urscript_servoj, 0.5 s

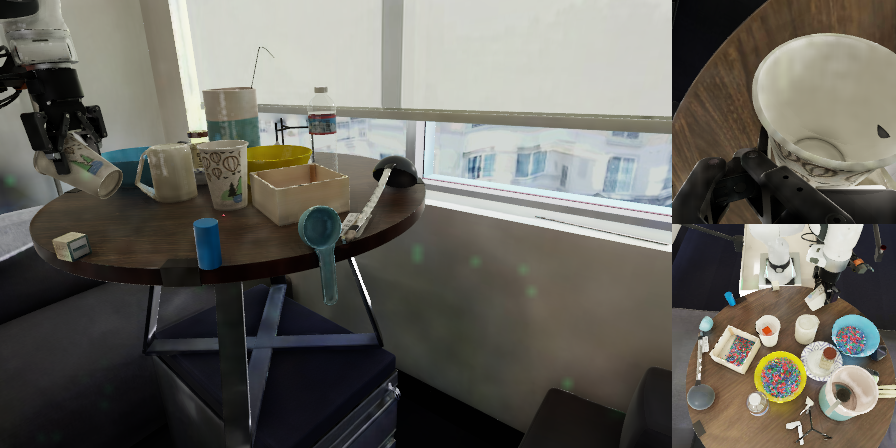R joints 10 -25 16 -141 1 116 91, 371 174 82, 2 -7 -100, 91 41 -1, 75. Camera 55 -603 234, 76 54 -36, 57 -82 -3
servoj([0.1755, -0.4391, 0.2860, -2.4573, 0.0218, 2.0203, 1.5899])
rq_move(36)

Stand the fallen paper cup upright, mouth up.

servoj([0.2073, -0.4485, 0.0807, -2.4741, 0.4181, 1.9991, 1.4220])
rq_move(152)
